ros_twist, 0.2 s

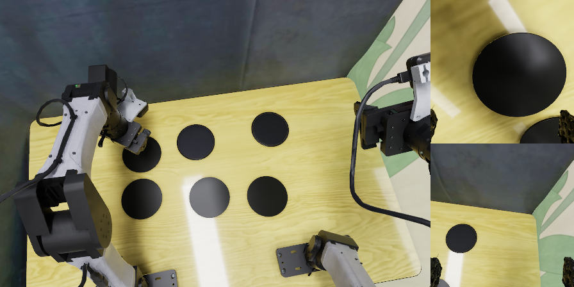R 232 -289 409, 79 -9 -61, 2 -99 17, 92. L 380 206 82, 2 -2 -100, -58 -81 1, 94. Camera 67 22 824, 33 -6 -94, -18 -98 0

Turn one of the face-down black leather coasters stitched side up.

right_twist: {linear: {x: 0.006, y: -0.011, z: 0.015}, angular: {x: 0.05, y: -0.10, z: -0.13}}
right_gripper: {position: 0.093}
left_twist: {linear: {x: -0.005, y: 0.001, z: -0.038}, angular: {x: -0.01, y: -0.01, z: 0.01}}
left_gripper: {position: 0.094}
